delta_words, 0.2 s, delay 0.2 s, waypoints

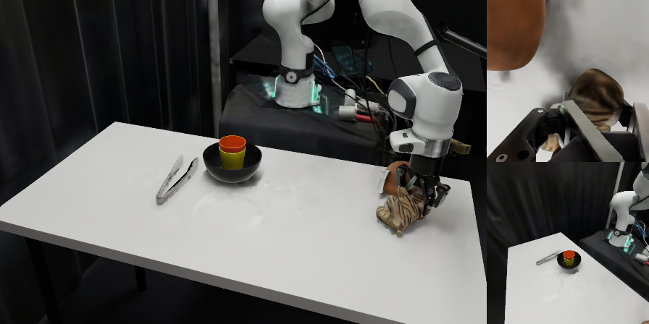R 446 716 995, 1 100 0, 63 0 -78, 53. Camera 756, 0 51 86, 100 -1 0

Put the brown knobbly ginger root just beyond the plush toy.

R left 1 down 3 near 1 tipaway 0 close 32
